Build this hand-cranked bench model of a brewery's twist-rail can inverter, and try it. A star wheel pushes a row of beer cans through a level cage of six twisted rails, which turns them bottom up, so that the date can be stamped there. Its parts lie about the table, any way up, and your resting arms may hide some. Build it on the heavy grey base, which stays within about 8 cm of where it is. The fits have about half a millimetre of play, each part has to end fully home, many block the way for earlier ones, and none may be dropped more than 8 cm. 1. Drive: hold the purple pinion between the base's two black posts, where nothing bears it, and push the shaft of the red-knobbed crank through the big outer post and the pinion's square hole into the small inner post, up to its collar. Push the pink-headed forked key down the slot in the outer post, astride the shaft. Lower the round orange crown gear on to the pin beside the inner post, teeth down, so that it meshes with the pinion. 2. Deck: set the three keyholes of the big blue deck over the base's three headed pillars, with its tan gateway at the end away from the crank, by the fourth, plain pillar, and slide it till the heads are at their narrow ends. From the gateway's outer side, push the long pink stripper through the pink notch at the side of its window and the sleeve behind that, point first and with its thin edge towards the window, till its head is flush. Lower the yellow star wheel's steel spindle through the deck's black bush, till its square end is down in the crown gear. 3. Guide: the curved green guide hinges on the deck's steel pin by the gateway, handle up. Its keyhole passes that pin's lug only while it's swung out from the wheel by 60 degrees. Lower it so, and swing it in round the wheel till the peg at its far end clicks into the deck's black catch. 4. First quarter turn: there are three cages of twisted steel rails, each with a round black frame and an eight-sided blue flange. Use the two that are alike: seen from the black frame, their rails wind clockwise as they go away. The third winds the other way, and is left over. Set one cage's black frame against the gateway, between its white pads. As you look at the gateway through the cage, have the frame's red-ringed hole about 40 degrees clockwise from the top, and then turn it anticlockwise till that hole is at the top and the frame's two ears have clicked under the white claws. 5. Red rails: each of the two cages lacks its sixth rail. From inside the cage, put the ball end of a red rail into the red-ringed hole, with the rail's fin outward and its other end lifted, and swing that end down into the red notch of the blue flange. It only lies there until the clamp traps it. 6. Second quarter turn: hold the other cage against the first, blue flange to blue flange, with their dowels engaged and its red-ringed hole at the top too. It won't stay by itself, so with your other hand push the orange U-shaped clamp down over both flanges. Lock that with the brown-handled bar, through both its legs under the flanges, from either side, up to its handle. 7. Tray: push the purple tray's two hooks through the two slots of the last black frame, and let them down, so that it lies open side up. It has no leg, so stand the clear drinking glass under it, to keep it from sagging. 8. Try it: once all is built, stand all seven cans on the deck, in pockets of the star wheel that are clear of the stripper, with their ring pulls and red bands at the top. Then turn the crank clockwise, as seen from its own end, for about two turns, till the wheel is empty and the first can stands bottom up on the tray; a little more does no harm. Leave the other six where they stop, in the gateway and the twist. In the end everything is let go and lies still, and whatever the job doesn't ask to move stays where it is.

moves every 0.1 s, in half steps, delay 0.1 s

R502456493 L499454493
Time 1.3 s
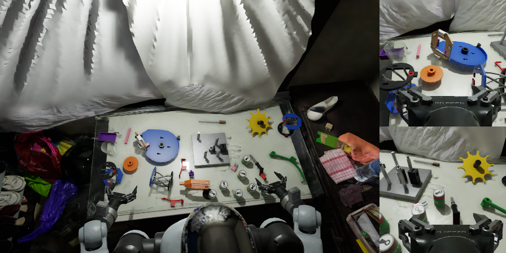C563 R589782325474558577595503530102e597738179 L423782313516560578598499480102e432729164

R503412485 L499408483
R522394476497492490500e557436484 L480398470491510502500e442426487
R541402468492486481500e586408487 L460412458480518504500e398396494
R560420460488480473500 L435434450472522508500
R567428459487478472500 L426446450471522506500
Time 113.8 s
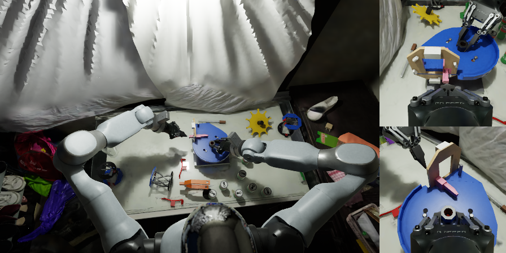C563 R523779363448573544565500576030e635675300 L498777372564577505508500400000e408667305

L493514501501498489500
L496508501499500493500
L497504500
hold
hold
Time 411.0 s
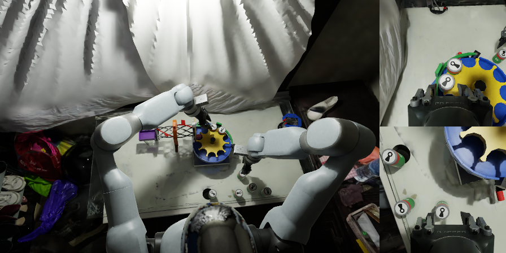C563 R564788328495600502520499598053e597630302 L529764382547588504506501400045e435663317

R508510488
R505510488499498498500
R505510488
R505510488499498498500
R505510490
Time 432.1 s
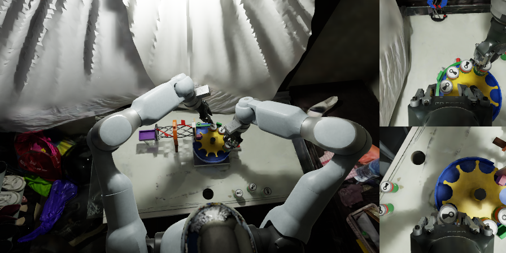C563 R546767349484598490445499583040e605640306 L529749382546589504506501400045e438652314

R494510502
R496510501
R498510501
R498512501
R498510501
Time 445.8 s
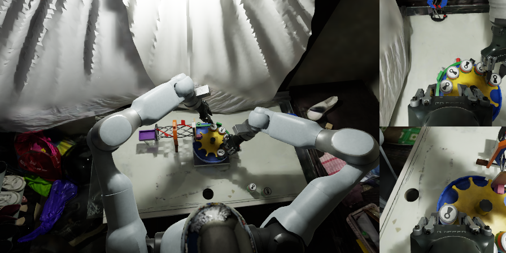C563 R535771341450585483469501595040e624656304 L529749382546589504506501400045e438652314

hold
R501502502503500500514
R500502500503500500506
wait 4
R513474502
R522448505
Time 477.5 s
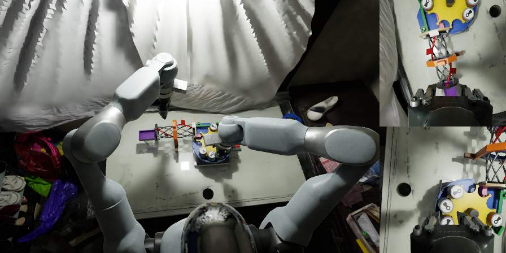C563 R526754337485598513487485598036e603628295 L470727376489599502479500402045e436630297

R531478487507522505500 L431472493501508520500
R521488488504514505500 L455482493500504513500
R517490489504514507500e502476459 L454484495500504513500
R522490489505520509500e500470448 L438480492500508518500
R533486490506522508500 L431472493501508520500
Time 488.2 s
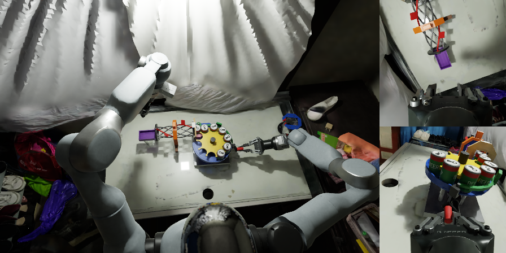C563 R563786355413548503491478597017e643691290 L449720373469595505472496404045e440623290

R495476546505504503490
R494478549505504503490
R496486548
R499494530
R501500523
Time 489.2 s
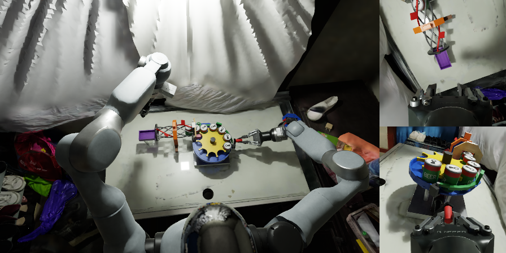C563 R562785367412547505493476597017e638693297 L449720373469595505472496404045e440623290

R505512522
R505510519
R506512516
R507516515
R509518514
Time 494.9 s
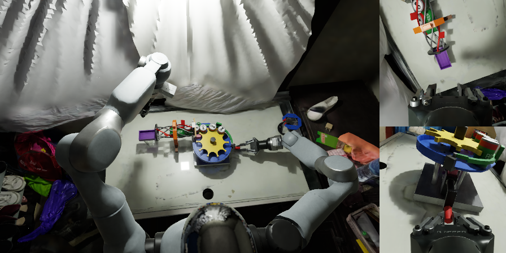C563 R562802362412547507494475597017e638704297 L449720373469595505472496404045e440623290

R497500471
R495498473e504476499
R494496474e504474502
R492494472e503474500
R492490472e506474498
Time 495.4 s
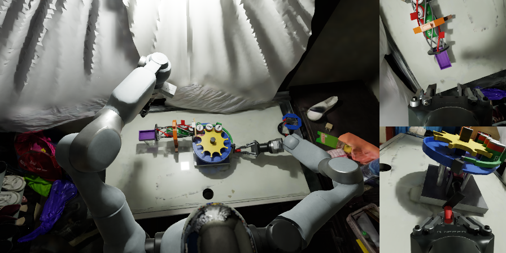C563 R563802358412547508495475597017e640701294 L449720373469595505472496404045e440623290

R492488472e506476495
R491488476
R490484479
R489482481
R487478482e505478493
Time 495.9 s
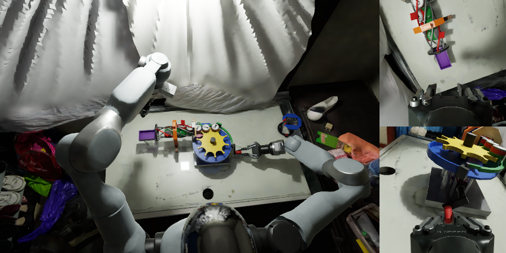C563 R563799354412547507495475597017e642697292 L449720373469595505472496404045e440623290

R489478483e505478496
R488478486
R487476490
R486472493
R486472493
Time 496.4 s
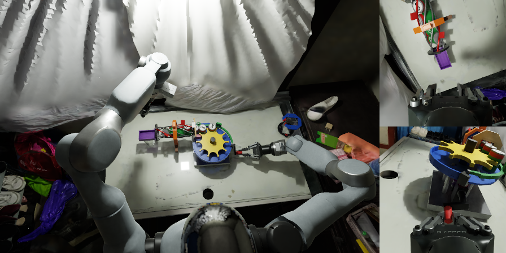C563 R563795353413548507494476597017e643694290 L449720373469595505472496404045e440623290

R487472498
R487470503
R487468506
R488468508
R487474506
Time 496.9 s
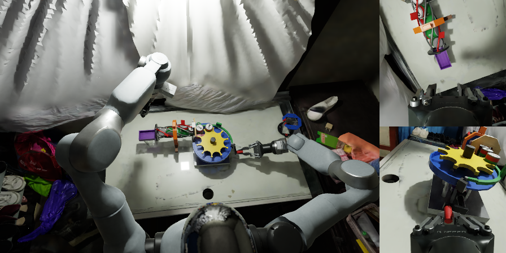C563 R563791352413548506493477597017e644692289 L449720373469595505472496404045e440623290

R488474510
R489472515
R488470520
R490470522
R489476517
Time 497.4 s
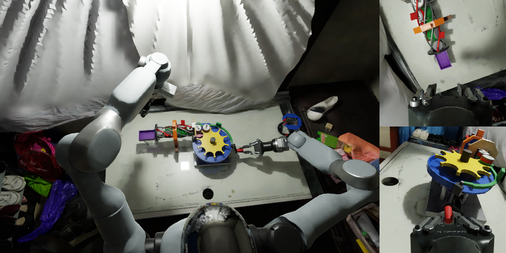C563 R563788354413548505493477597017e644691289 L449720373469595505472496404045e440623290

R490476522
R491476526
R492474531
R491472536
R491472536
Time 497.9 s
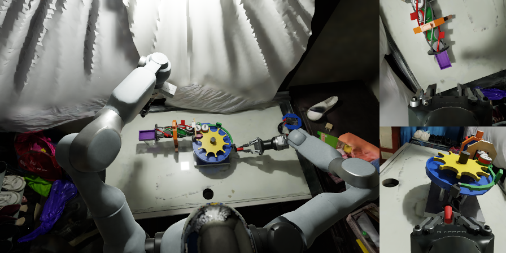C563 R563787355413548503491478597017e643691290 L449720373469595505472496404045e440623290

R492474541506504500490
R493474548507504502490e495504507
R494474552505504503490e493508511
R495478554505506503490
R498490544503506500490
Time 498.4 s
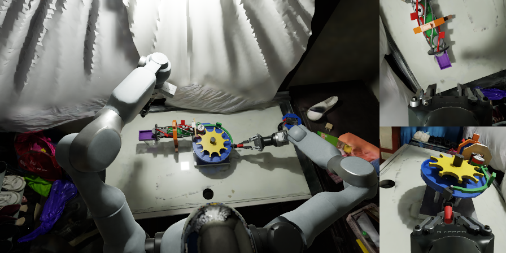C563 R563784360412548504492477597017e642692292 L449720373469595505472496404045e440623290

R501500526
R502502527
R504500523
R504504520
R503506519
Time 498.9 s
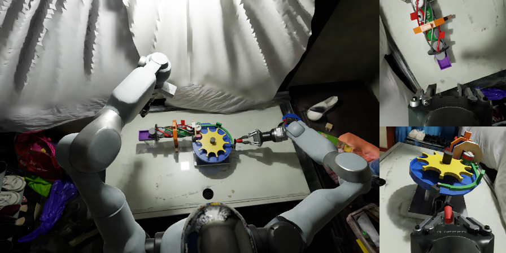C563 R562784366412548505493477597017e640693296 L449720373469595505472496404045e440623290

R502510521
R503506516
R504508515
R503512513
R504516515
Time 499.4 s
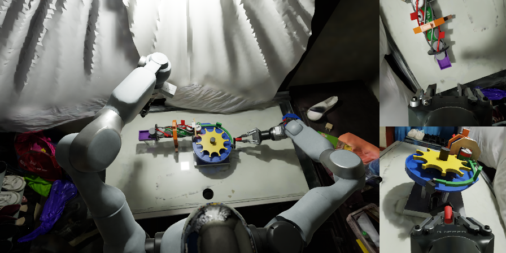C563 R562787369412547505493476597017e637695299 L449720373469595505472496404045e440623290

R503510510
R504512507
R504516507
R504520507
R505518506
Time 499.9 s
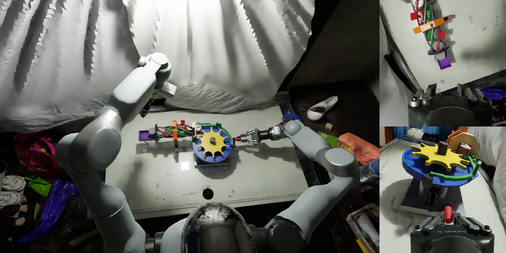C563 R562790371412547506493476597017e635697301 L449720373469595505472496404045e440623290

R504518502
R504518499
R504518499
R504518499
R504514499
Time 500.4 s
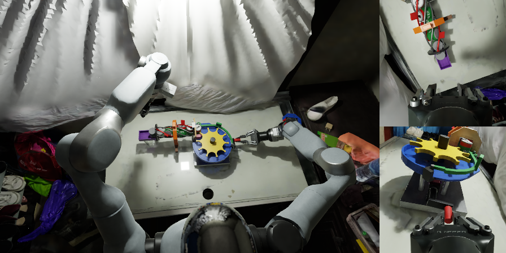C563 R562795371412547506494476597017e634700303 L449720373469595505472496404045e440623290

R500512497
R499510496
R496510495
R496506498
R497502500
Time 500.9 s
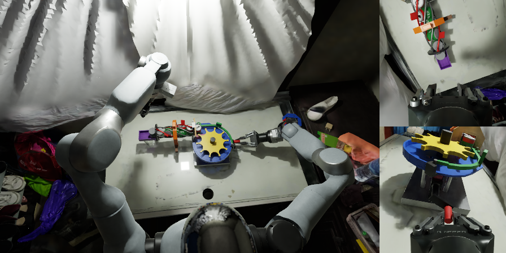C563 R562797370412548506494476597017e633701303 L449720373469595505472496404045e440623290

hold
hold
hold
R498500501501500502520
R498500501501500502520
R498498501500500500516
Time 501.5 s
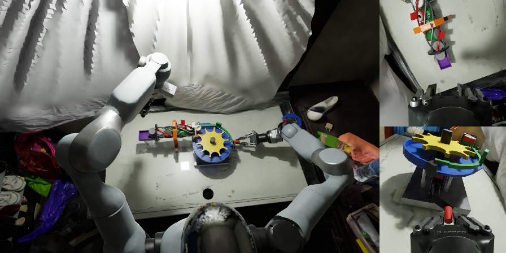C563 R561798370412547506494476597031e633701303 L449720373469595505472496404045e440623290

R500498503500500500505
hold
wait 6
R517482499
R533464499
R542454504
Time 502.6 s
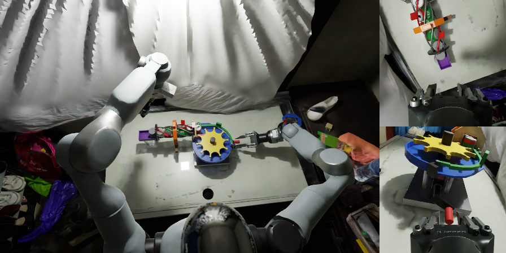C563 R563796369412547505493476597035e634701302 L449720373469595505472496404045e440623290

R540454501
R538454499
R540454501
R523472502
R505490503
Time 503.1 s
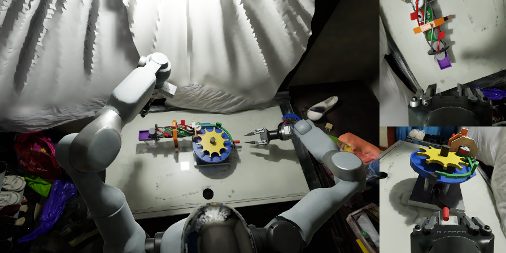C563 R574785369412547506494476597035e639696297 L449720373469595505472496404045e440623290

hold
hold
hold
hold
hold
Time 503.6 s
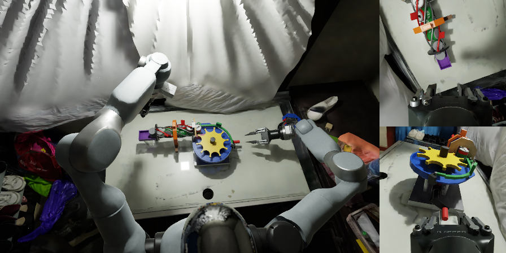C563 R573784369412547506494476597035e639695297 L449720373469595505472496404045e440623290

hold
hold
hold
hold
hold
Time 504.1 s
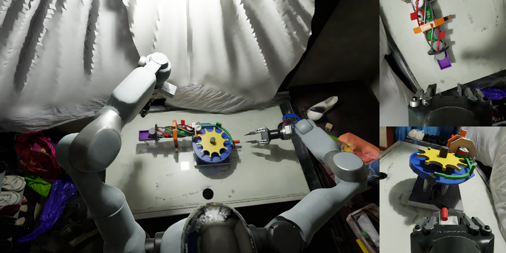C563 R573784369412547506494476597035e639695297 L449720373469595505472496404045e440623290

hold
hold
hold
hold
hold
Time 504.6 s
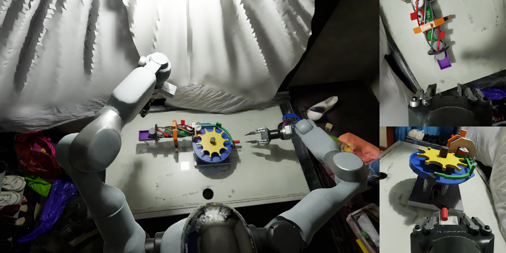C563 R573784369412547506494476597035e639695297 L449720373469595505472496404045e440623290

done
